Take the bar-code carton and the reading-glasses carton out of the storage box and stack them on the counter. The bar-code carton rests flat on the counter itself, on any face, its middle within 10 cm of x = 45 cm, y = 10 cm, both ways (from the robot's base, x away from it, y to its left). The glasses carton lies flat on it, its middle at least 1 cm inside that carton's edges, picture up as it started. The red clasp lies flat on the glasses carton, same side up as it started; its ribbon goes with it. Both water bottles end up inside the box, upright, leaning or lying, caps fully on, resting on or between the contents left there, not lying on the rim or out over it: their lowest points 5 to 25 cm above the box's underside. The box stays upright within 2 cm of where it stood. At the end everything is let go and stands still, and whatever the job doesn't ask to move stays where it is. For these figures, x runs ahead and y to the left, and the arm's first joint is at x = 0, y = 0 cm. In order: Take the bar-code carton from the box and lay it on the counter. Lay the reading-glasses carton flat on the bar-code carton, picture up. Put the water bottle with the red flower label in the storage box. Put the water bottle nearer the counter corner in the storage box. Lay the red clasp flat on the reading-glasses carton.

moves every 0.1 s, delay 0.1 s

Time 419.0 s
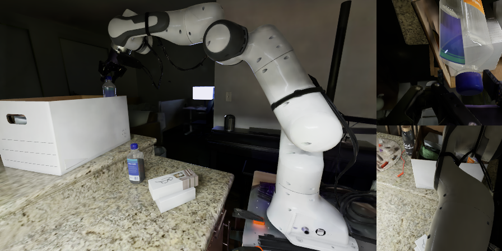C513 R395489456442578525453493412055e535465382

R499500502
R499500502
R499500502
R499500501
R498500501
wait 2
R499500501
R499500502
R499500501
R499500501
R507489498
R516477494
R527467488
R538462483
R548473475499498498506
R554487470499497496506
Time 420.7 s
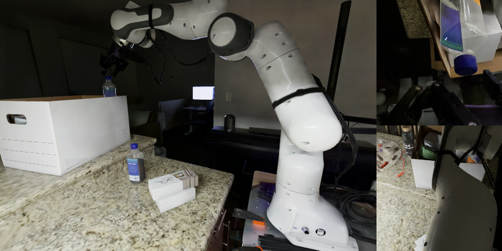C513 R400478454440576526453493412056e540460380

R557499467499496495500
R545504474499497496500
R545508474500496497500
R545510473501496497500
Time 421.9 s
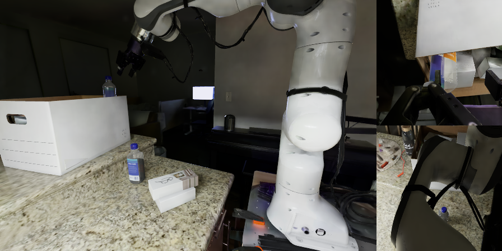C513 R429485433444580522459497409061e570444363

R526533472500496499500
R520526476500497500500
R519527476500497500500
R520528475501497500500
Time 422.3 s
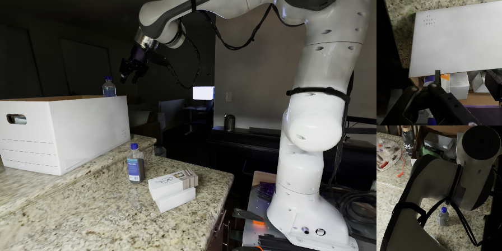C513 R433494426445581521461498408061e575443359

R521533473501497500500
R518525479
R519526478500497500500
R519527478
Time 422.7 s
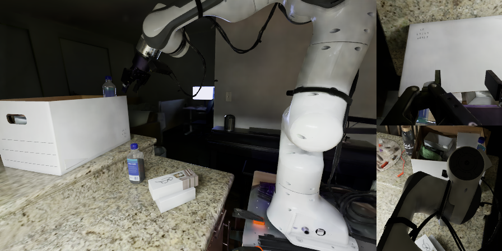C513 R437504419445581521463499407061e579442357

R520531475500497500500
R517524480
R517525479
R517526478500498500500
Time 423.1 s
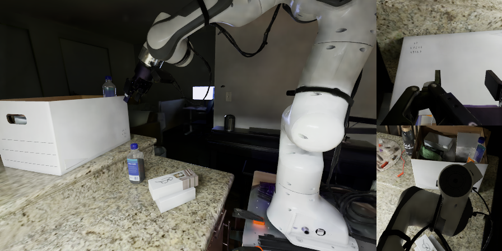C513 R440513413445581520465499406061e581442355

R519531475
R516523480
R515526482500499500500
R514528483
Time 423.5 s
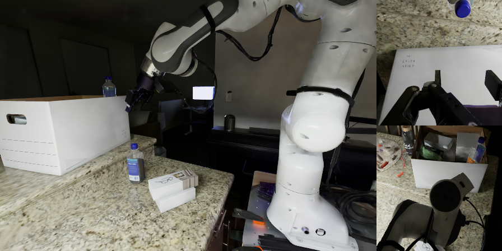C513 R443523406446582519467500405061e583442354

R513532483500499500500
R511537486
R507537490
R504535494
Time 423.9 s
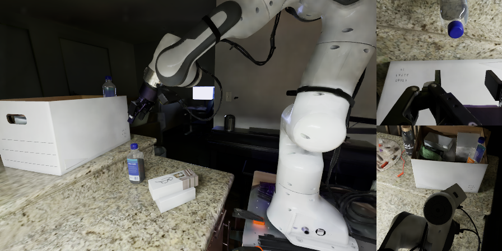C513 R446532402446582518469501405061e582442354

R501526498
R498522500
R497517502
R496515502
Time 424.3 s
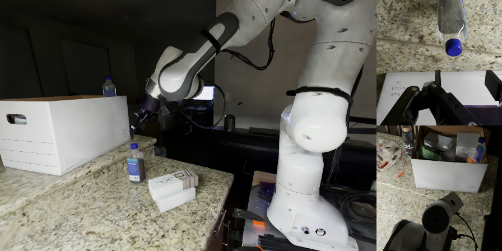C513 R447542401446582518469501405061e579442355

R497514502
R497512502
R497510502
R497509502
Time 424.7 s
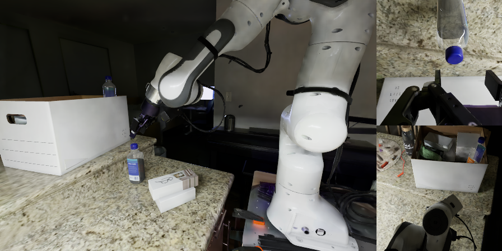C513 R447546400446582518469501405061e576442356

R497509503
R497508503
R498506503
R498503503
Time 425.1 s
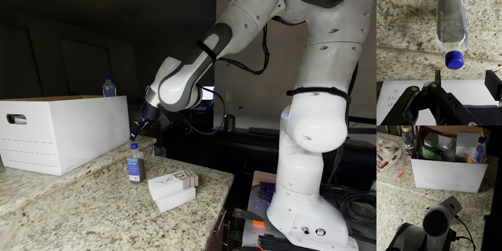C513 R446549400446582518469501405061e574443357

R498500503
R499499503
R499498503
R499498503
R499498503
R499498503
R499498503
R499499503
